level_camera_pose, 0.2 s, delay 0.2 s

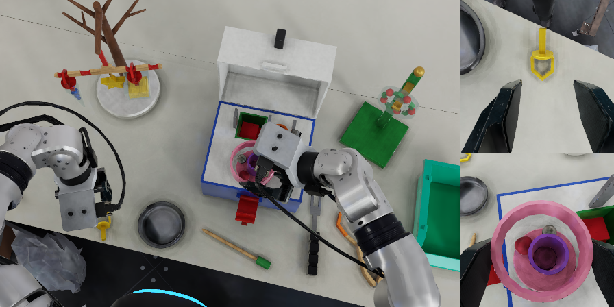R 39 819 250, -71 65 27, 38 3 93, 72. L -231 882 195, 5 95 -29, -99 0 -17, 43. Camera 946, 0 95 31, 100 0 0
R510705313429565527538503593072 L442721299505595471401500483043

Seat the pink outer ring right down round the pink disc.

R510706313429565528538502593031 L442721299505595471401500483044
